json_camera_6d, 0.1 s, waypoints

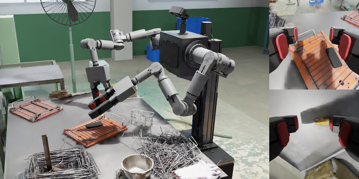R -216 108 2099, 19 96 22, -81 2 58, 106. L -250 121 1681, -83 55 5, -15 -32 94, 106. Camera 859, 0 -94 -34
{"right": {"position": [-0.216, 0.108, 2.099], "rotation": [-0.550, 0.286, -0.785, -0.814, 0.025, 0.580], "gripper": 0.106}, "left": {"position": [-0.250, 0.121, 1.681], "rotation": [-0.533, -0.771, -0.347, -0.152, -0.317, 0.936], "gripper": 0.106}}

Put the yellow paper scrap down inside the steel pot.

{"right": {"position": [-0.216, 0.109, 2.101], "rotation": [-0.550, 0.291, -0.783, -0.813, 0.026, 0.581], "gripper": 0.106}, "left": {"position": [-0.252, 0.118, 1.674], "rotation": [-0.529, -0.769, -0.358, -0.171, -0.317, 0.933], "gripper": 0.106}}
